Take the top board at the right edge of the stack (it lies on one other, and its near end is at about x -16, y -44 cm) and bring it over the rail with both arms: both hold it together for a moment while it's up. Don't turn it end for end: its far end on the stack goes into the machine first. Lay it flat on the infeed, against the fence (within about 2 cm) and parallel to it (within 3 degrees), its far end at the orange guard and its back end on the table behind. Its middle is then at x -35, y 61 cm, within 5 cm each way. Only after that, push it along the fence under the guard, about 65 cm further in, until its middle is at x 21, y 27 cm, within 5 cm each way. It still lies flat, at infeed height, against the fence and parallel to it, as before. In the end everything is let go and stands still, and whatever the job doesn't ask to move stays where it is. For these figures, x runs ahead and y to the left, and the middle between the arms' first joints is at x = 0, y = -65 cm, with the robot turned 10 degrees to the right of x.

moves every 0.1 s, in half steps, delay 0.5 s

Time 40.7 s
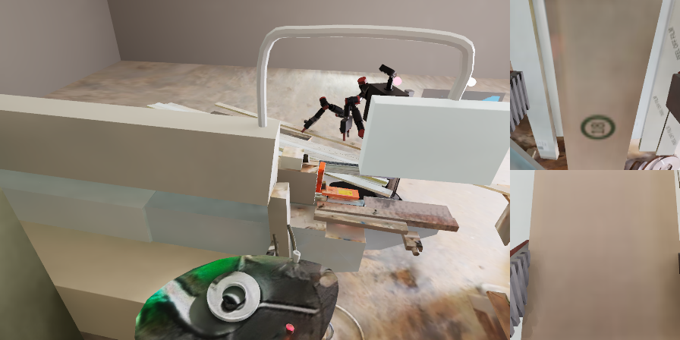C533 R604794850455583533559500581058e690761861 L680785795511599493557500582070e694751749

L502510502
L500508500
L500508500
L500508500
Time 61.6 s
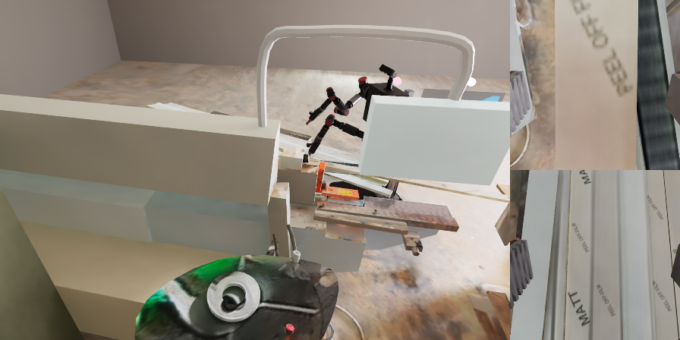C533 R611773844453582531556501583070e686754858 L596788733465593514536500593069e689739710

L500510500
L500510500
L500510500
L500510500
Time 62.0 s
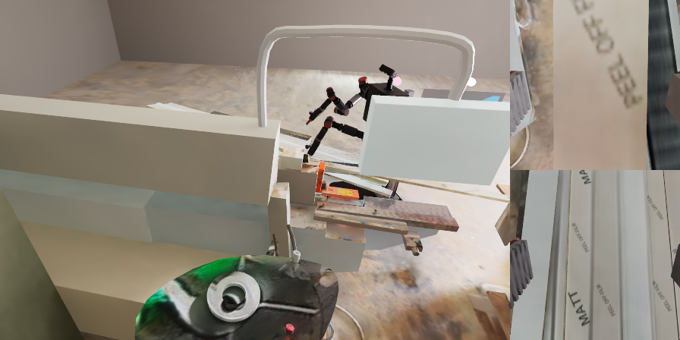C533 R611773844453582531556501583070e686754858 L595791734465593514536500593069e689739711

L500510500e500508512
L500508500e500506512
L500506500
L500506500
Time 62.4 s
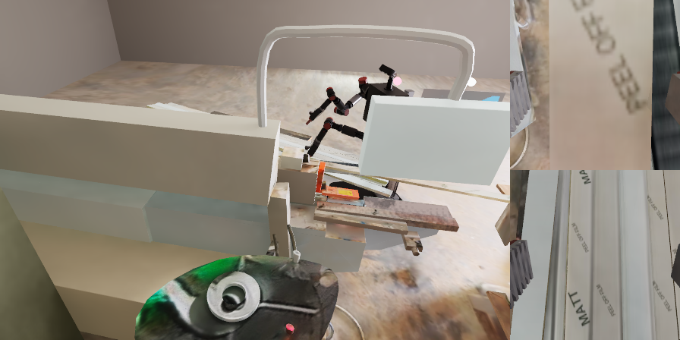C533 R611773844453582531556501583070e686754858 L594793734465592514536500593069e689740711

L500506500
L500506500
L500504500
L500506500
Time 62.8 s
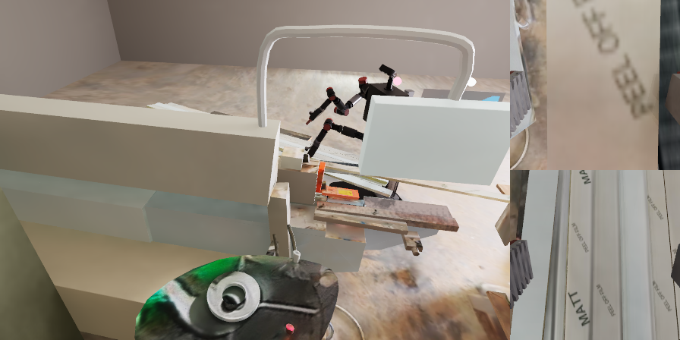C533 R611773844453582531556501583070e686754858 L594795733464592513536500593069e689741713

L500506500
L500504500
L500504500
L500506500
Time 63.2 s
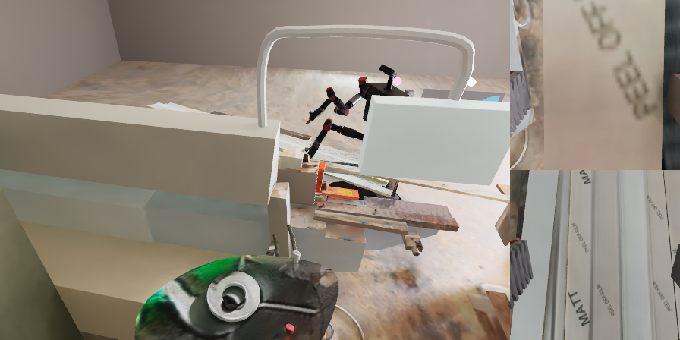C533 R611773844453582531556501583070e686754858 L594796733465593514536500593069e689741713

hold
L500502500
L500504500
L500504500
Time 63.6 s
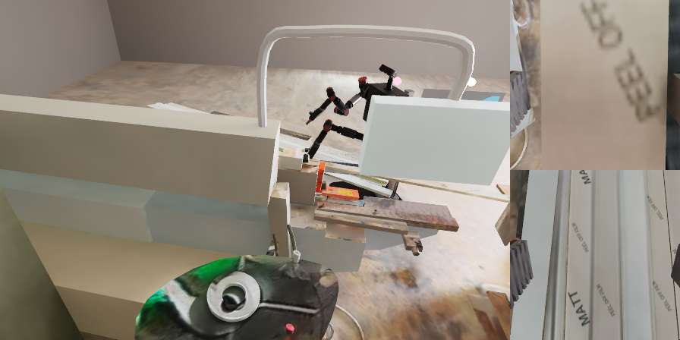C533 R611773844453582531556501583070e686754858 L594797733465593514536500593069e689742713

Le500504510
L500502500500500500460e500504510
L502502502500500500460
L500500500500500500460
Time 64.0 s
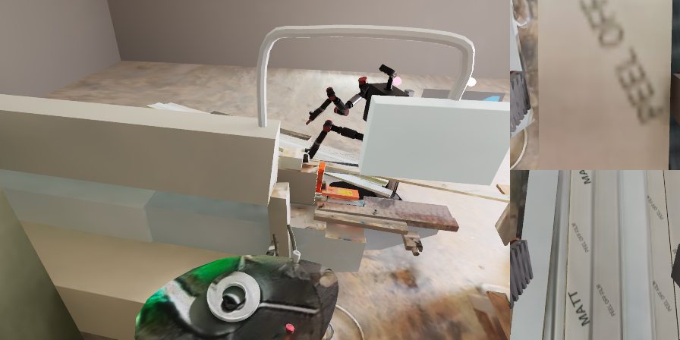C533 R611773844453582531556501583070e686754858 L594798733465593514536500593069e689742713

L500500500500500500460
L500500500500500500460
L500500500500500500460
hold
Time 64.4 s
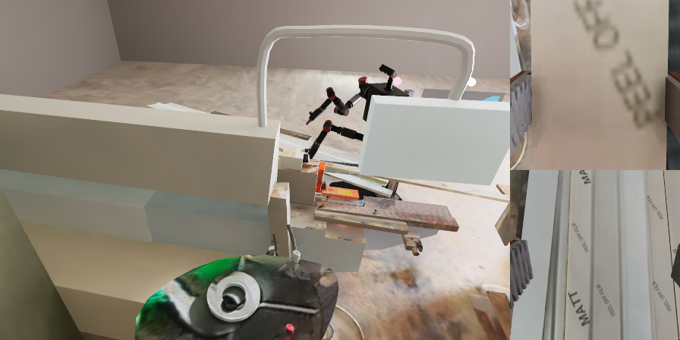C533 R611773844453582531556501583070e686754858 L594798734464592514536500593059e689743714

hold
hold
hold
L500492500
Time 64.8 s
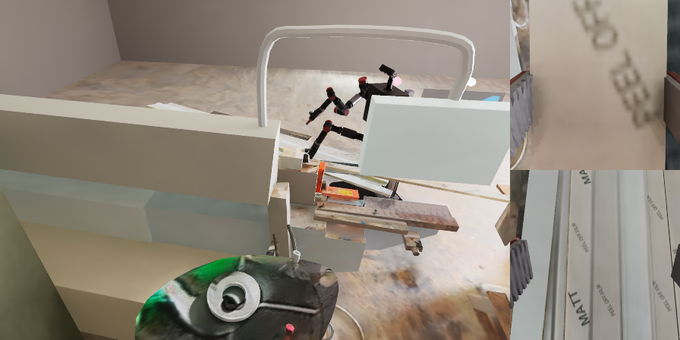C533 R611773844453582531556501583070e686754858 L594799734464592514536500593058e689743714

L500486500
L500482498
L500480500
L508482491
L513488482
L515492480
L518492479
L517492481500498500490
L517494481
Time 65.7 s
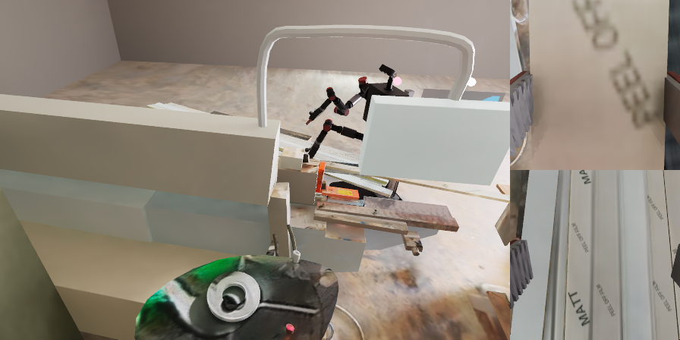C533 R611773844453582531556501583070e686754858 L596797733466593514536500593058e689743713

L515492480
L516492478
L510494488
L510498489
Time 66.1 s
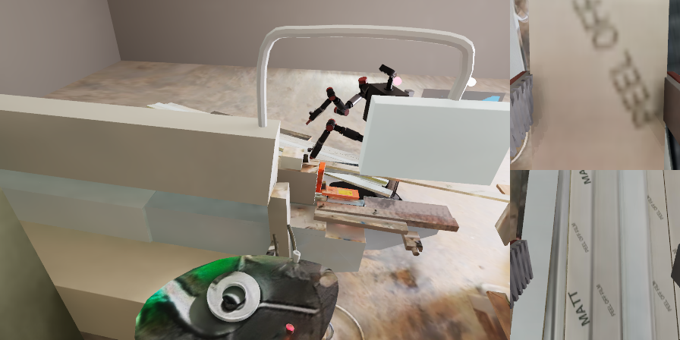C533 R611773844453582531556501583070e686754858 L599795729466593514536499593058e691746709

L517498485500498500490
L519498481
L520498479
L519498481
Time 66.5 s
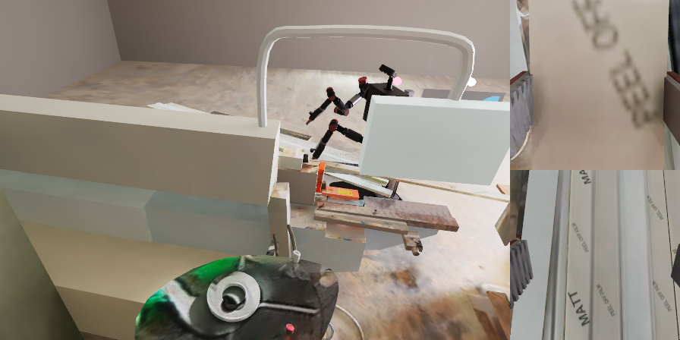C533 R611773844453582531556501583070e686754858 L603794725466593513535500594058e694749706

L517498481
L517498481
L519498481
L512498490
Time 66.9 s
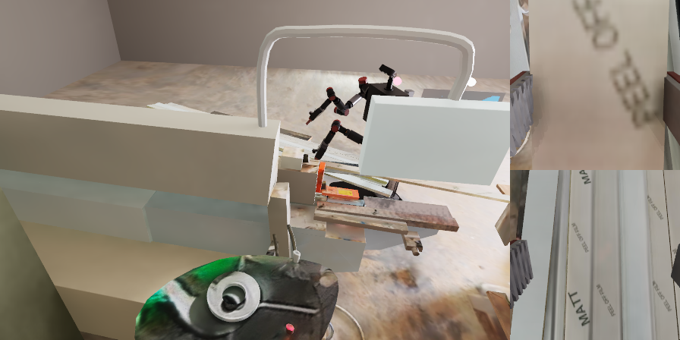C533 R611773844453582531556501583070e686754858 L607793722466593513535500594058e696751703

L512498490
L517496485500498502490
L519498483
L519498481
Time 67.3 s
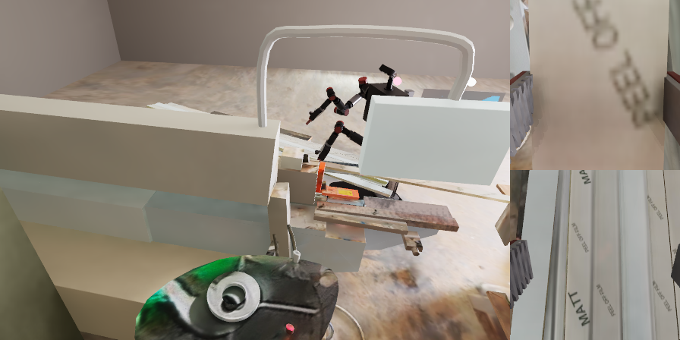C533 R611773844453582531556501583070e686754858 L611793718466593513534499594058e699754699

L521498483
L521498483
L519498481
L519498481
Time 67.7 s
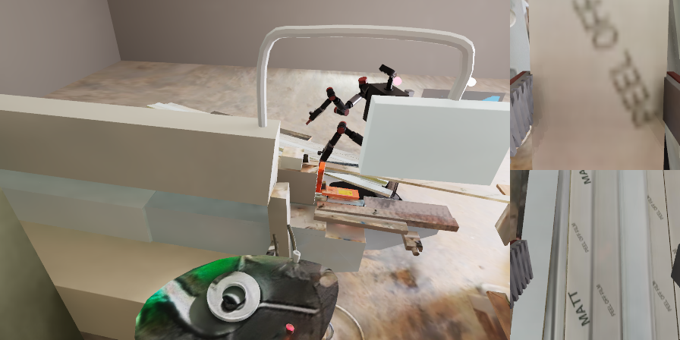C533 R611773844453582531556501583070e686754858 L615793715466593513534500594058e701757697

L512498490e506508501
L512498490e506508501
L517498485
L521498485500498500490
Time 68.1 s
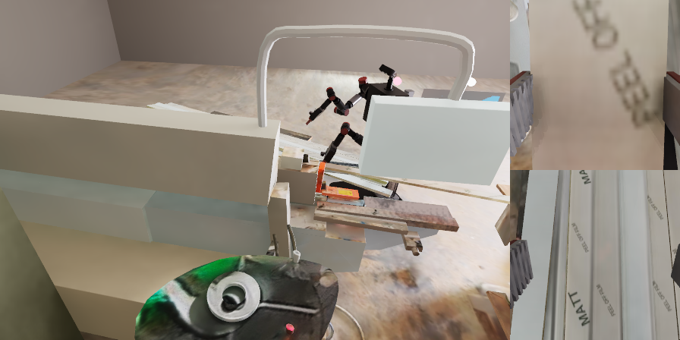C533 R611773844453582531556501583070e686754858 L619793711466593513534500594058e705759694

L521498483
L521498483
L521498483
L521498483
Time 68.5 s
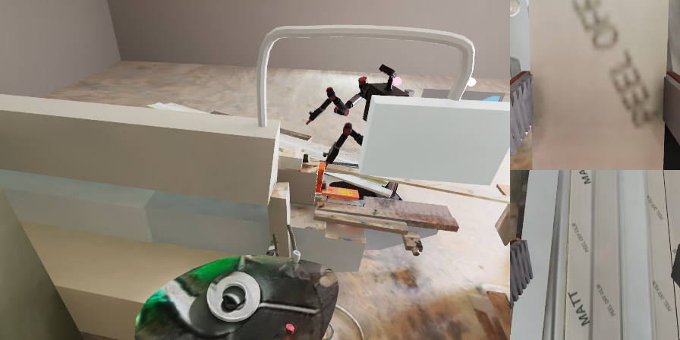C533 R611773844453582531556501583070e686754858 L623793708466593513533500594058e707761692

L519498483
L512500490
L512500490
L519498485
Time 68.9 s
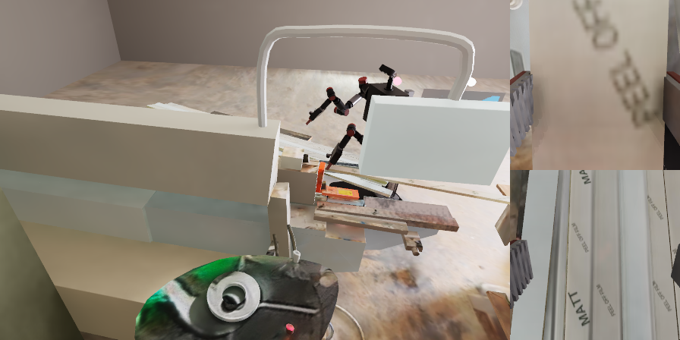C533 R611773844453582531556501583070e686754858 L627793705466593512533500594058e710763690

L521498483
L521498483
L521498483
L521498483
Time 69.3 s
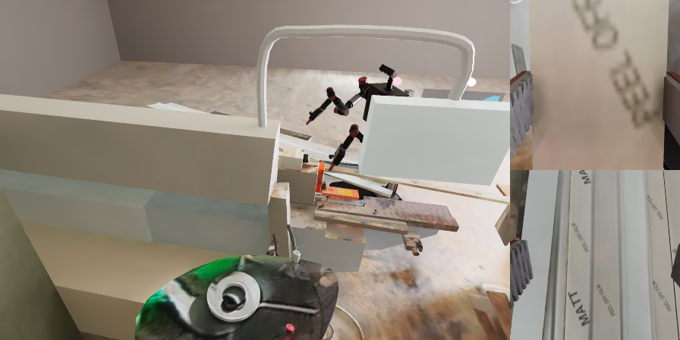C533 R611773844453582531556501583070e686754858 L631793702466593512533500594058e713764687

L521498483
L521498483500498500490
L512500490
L512500490
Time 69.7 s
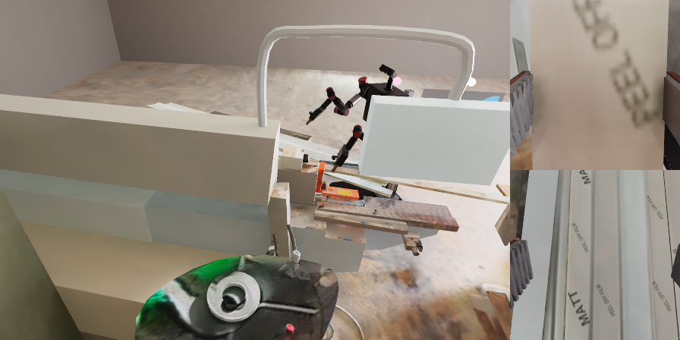C533 R611773844453582531556501583070e686754858 L636792698466593512532499595058e716766685

L518498487
L521498483
L521498483
L521498483
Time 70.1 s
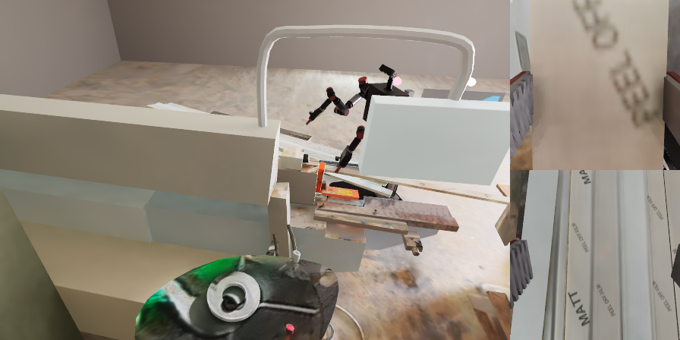C533 R611773844453582531556501583070e686754858 L640792695466593512532500595058e720767683

L521500483
L521500483
L521498483
L512498490
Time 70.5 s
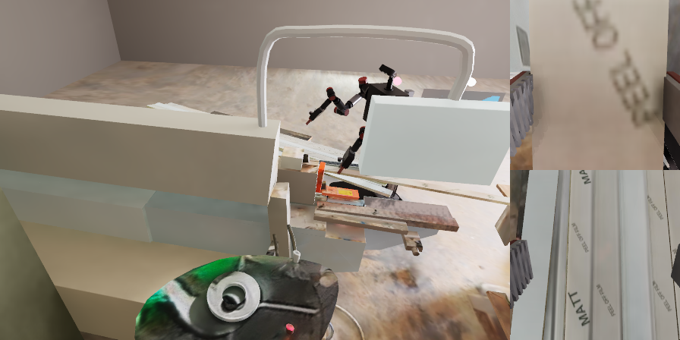C533 R611773844453582531556501583070e686754858 L644792692466593512532499595058e723768681

L512498490
L519498485
L521500483500498502490
L521500483
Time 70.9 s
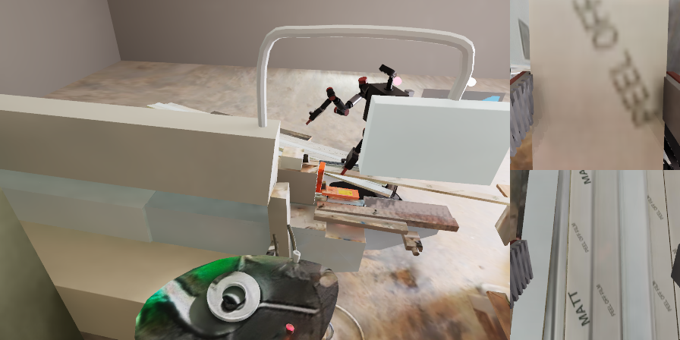C533 R611773844453582531556501583070e686754858 L649792689466593512531499595058e727769679

L521498483
L521498483
L521498483
L521498483
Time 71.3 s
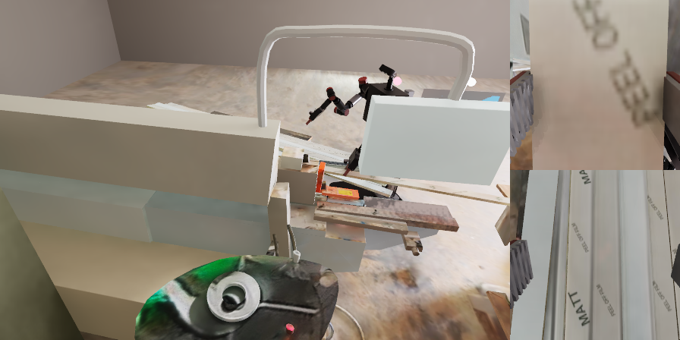C533 R611773844453582531556501583070e686754858 L653792685465593512531500595058e730770677

L512500490
L512500490
L519498485
L521498481
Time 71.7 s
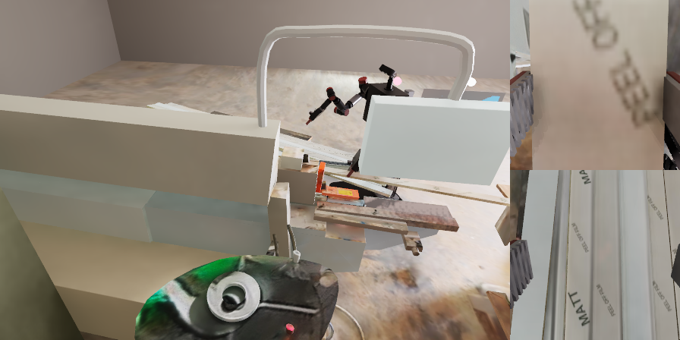C533 R611773844453582531556501583070e686754858 L658792682465593512531500595058e734771676

L521498483500498500490
L519498483
L519500483
L521500483
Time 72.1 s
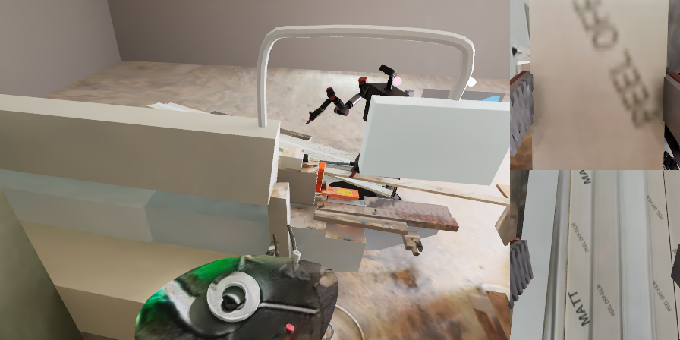C533 R611773844453582531556501583070e686754858 L661792679465593512530499595058e737771675

L521498483
L512498490
L512498490
L519498485
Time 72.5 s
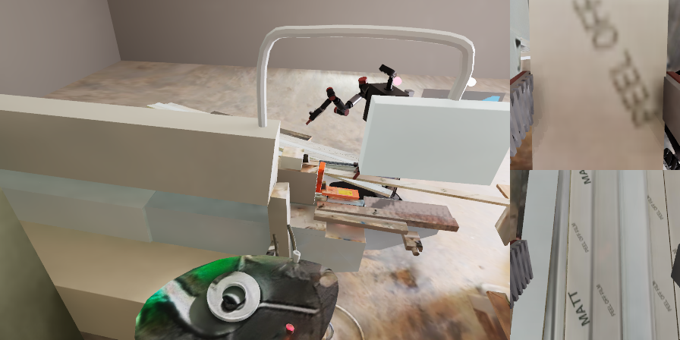C533 R611773844453582531556501583070e686754858 L666792675465593511530500595058e741772673

L521500481
L521500483
L521498483
L519498483500498500490
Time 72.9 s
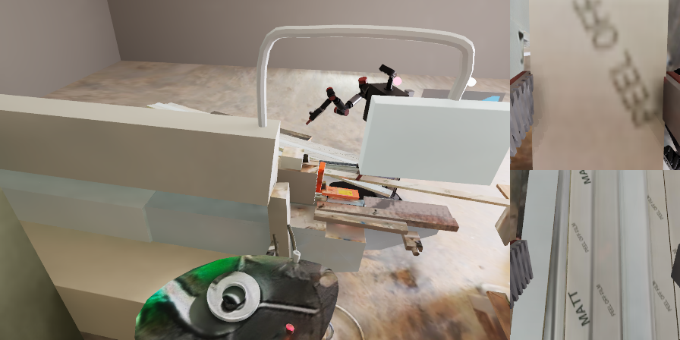C533 R611773844453582531556501583070e686754858 L670792673465593512530499595058e744772672

L519500483
L521500483
L512498490
L512498490
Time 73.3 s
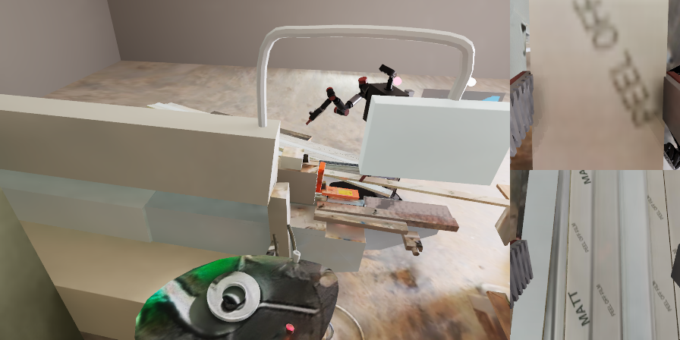C533 R611773844453582531556501583070e686754858 L674792669465593511529499596058e748773672

L519498485
L521498481
L521500483
L521500483
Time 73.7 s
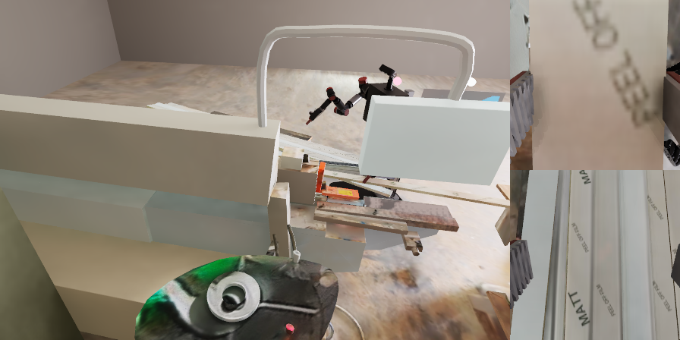C533 R611773844453582531556501583070e686754858 L678792666465593511529499596058e751773671

L521500483
L521498483500498500490
L521498483
L512500490
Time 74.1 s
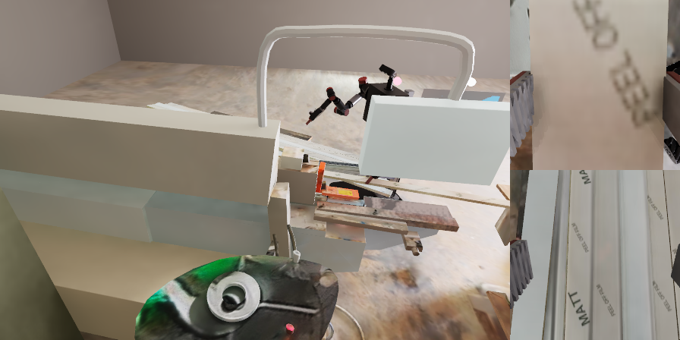C533 R611773844453582531556501583070e686754858 L682792662465593511529499596058e753773671

L512500490
L519498485
L521498483
L521498483
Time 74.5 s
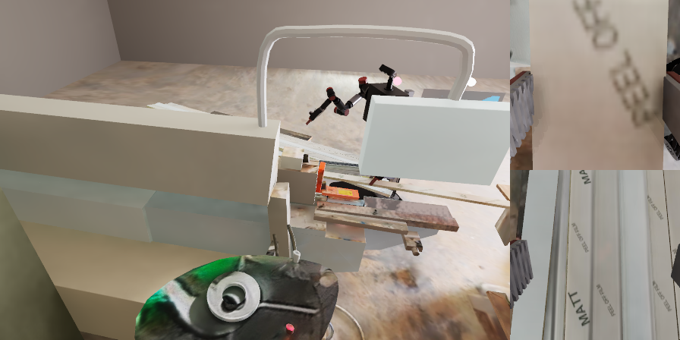C533 R611773844453582531556501583070e686754858 L687792659465593511528499596058e756773671

L521498483
L521500483
L521500483498498500490
L521498483
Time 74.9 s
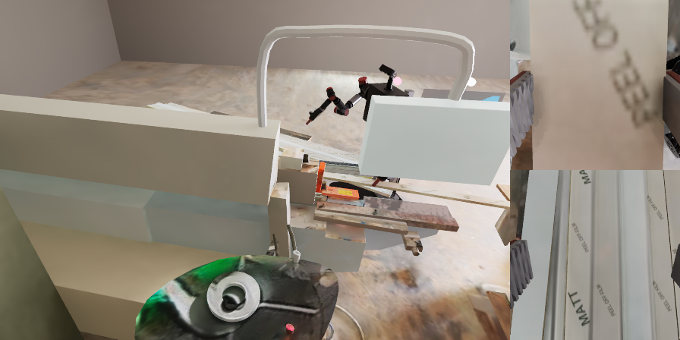C533 R611773844453582531556501583070e686754858 L691792656465593511528499596058e758773671

L512498490
L512500490
L519500485
L523498484
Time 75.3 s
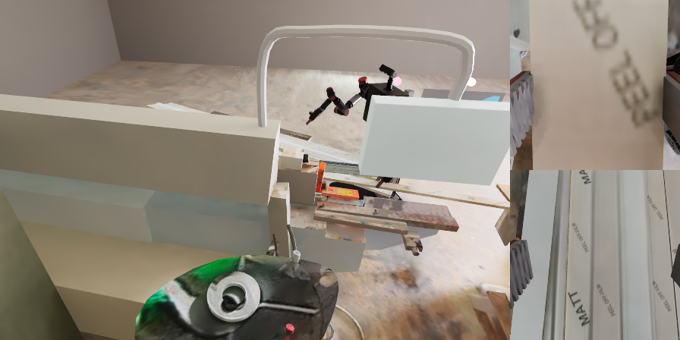C533 R611773844453582531556501583070e686754858 L696792652465593511527499596058e761773671

L523498484
L521500483
L521498483
L523498486
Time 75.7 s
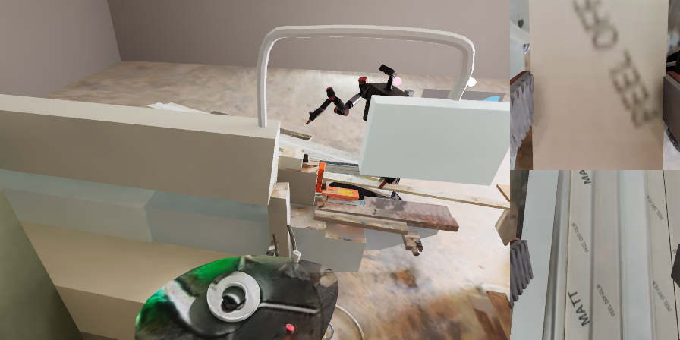C533 R611773844453582531556501583070e686754858 L699792650465593510527500596058e763773671

L521500485500498502490
L512500490
L514498490
L518498487
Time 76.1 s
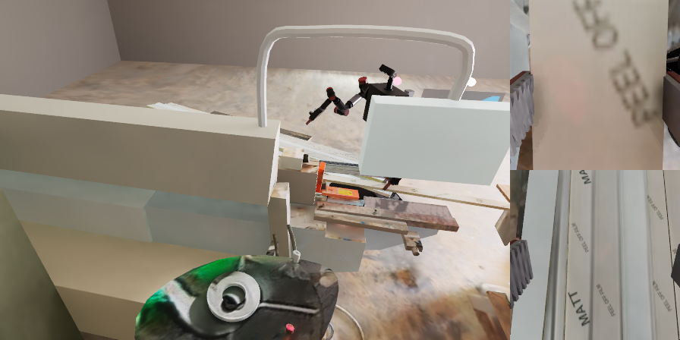C533 R611773844453582531556501583070e686754858 L705792646465593510527500596058e765773671

L523498486
L523498486
L521500483
L521500483
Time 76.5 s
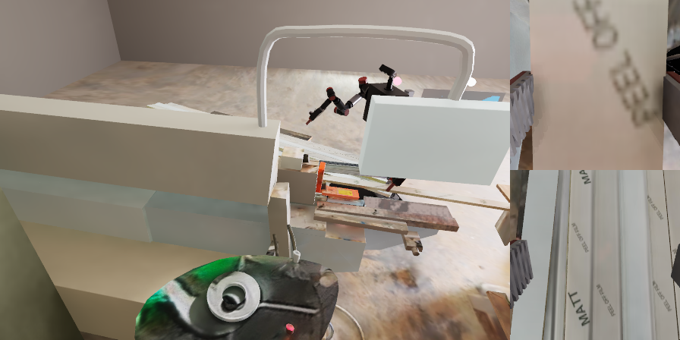C533 R611773844453582531556501583070e686754858 L708792643464593510526500596058e767773671

L523498486
L523498486
L514498490
L513498492
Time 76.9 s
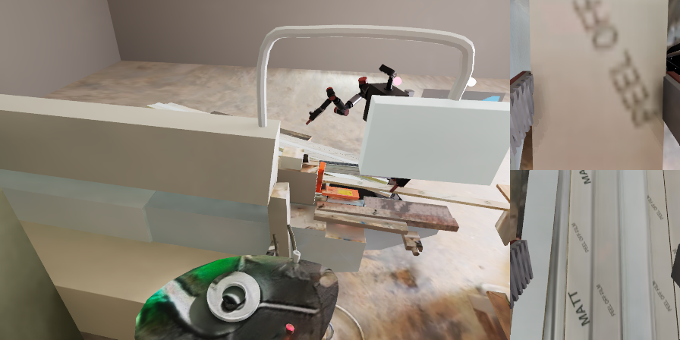C533 R611773844453582531556501583070e686754858 L713792640464593510526500597058e769773670

L520500489
L523500486
L523498486500498500490
L523498486
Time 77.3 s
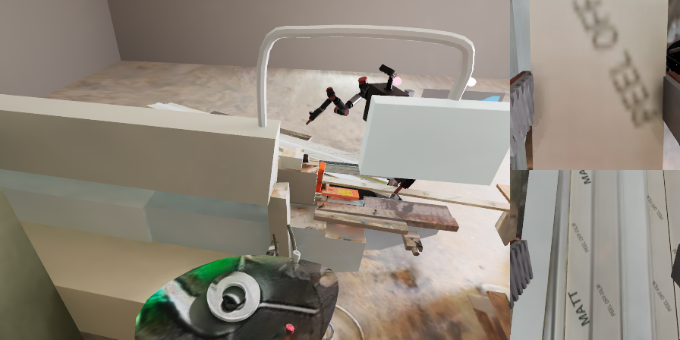C533 R611773844453582531556501583070e686754858 L718792637464593510526500597058e771772670

L523498486
L523498486
L525500486
L513500492
